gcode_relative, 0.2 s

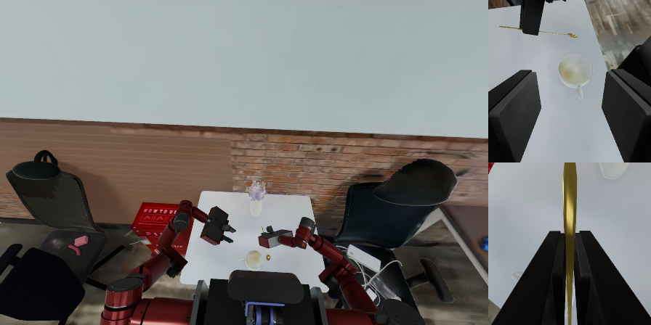R 393 -56 186, 43 45 -78, 42 -87 -26, 5. L 344 117 281, -12 -70 -71, -99 17 0, 41. Camera -52 46 1213, 69 2 -72, 5 -100 1

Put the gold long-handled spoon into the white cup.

T1 G91 G1 X-5.5 Y9.3 Z1.9 A-0.6 B-1.4 C4.1 S0.0
T2 G91 G1 X0.0 Y0.0 Z0.0 A0.0 B0.0 C0.0 S40.4
